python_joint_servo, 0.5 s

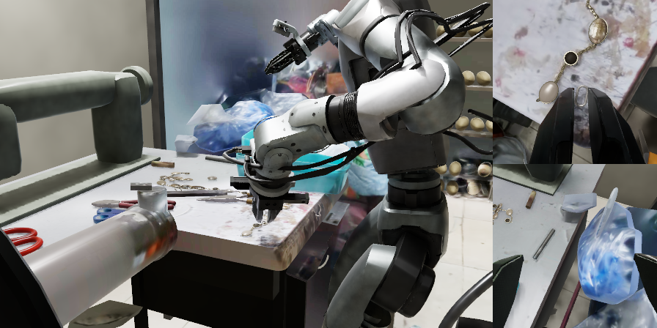R joints -31 -45 -30 -22 -11 76 80, 312 -262 219, 73 35 -59, 43 -90 -1, 82. L joints 34 50 13 -33 -3 20 -51, 116 195 29, 28 -47 -84, -87 -50 -1, 9. Camera -154 808 311, 43 -86 -28, -90 -44 0
right.servo_j([-0.549, -0.783, -0.515, -0.388, -0.185, 1.331, 1.400])
right.gripper.move(0.082)
left.servo_j([0.593, 0.867, 0.222, -0.574, -0.051, 0.352, -0.891])
left.gripper.move(0.009)

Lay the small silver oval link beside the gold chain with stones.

left.servo_j([0.588, 0.848, 0.167, -0.501, -0.015, 0.303, -0.866])
left.gripper.move(0.000)
